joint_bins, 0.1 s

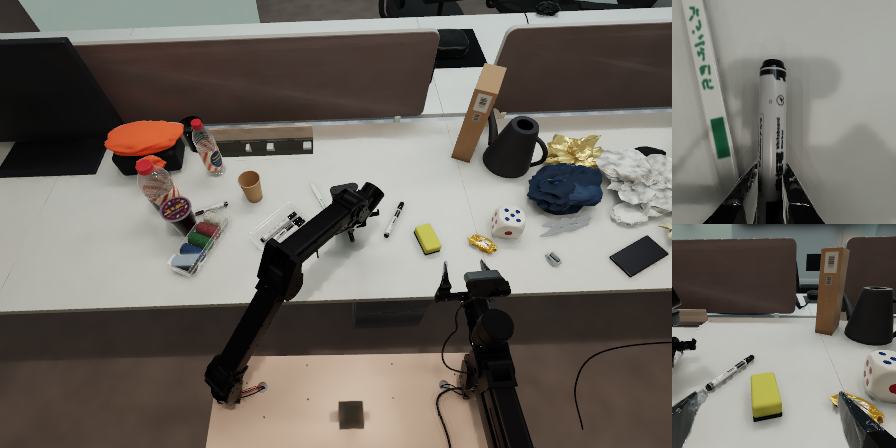R joints 3 0 -1 3 -1 0, 245 -285 161, 100 6 0, 6 -100 0, 88. L joints -40 146 133 -60 -24 -48, 472 -8 28, 46 12 -88, 21 -98 -2, 16. Camera -145 14 969, 54 1 -84, -1 -100 -2

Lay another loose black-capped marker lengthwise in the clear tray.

128 128 128 128 128 128 255 135 102 90 149 137 154 0
